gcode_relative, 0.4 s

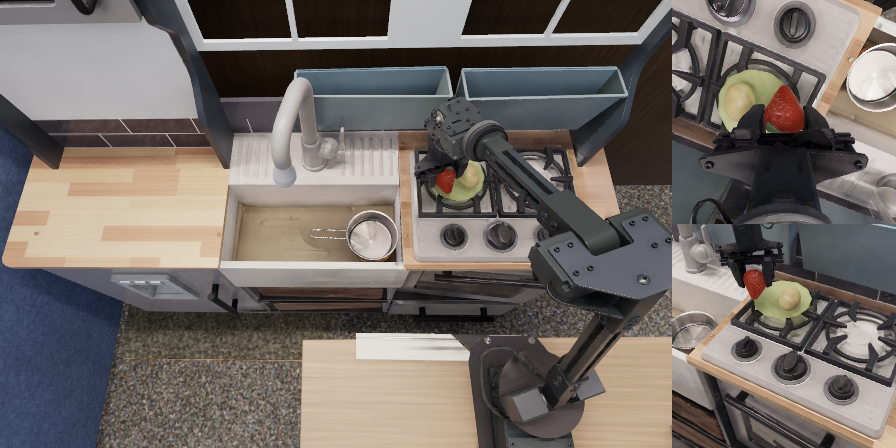R 331 101 79, -1 -11 -99, -37 92 -10, 37. Camera 0 249 700, 36 4 -93, 1 -100 -3

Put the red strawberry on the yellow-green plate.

G91 G1 X22.2 Y-7.4 Z-1.6 A2.0 B-1.2 C10.2 S26.9
